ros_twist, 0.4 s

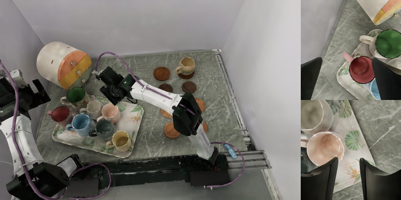R 323 120 161, 44 44 -78, 73 -68 3, 39. L 283 455 258, 75 30 -59, 37 -93 0, 91. Camera -140 -40 909, 50 -2 -87, -7 -100 -2

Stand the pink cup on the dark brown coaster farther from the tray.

right_twist: {linear: {x: -0.005, y: 0.008, z: -0.012}, angular: {x: 0.02, y: 0.01, z: 0.04}}
right_gripper: {position: 0.039}
left_twist: {linear: {x: 0.000, y: 0.000, z: 0.000}, angular: {x: 0.00, y: 0.00, z: 0.00}}
left_gripper: {position: 0.091}
